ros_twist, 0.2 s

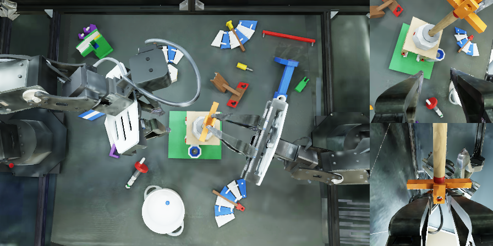R 39 -49 299, 35 94 0, -94 35 0, 14. L 44 48 263, -13 -60 -79, -89 -29 36, 34. Camera 2 -4 694, 9 2 -100, 1 -100 -2

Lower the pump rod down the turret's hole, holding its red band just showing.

right_twist: {linear: {x: 0.001, y: 0.000, z: -0.015}, angular: {x: 0.00, y: 0.00, z: 0.00}}
right_gripper: {position: 0.000}
left_twist: {linear: {x: 0.000, y: 0.000, z: 0.000}, angular: {x: 0.00, y: 0.00, z: 0.00}}
left_gripper: {position: 0.034}
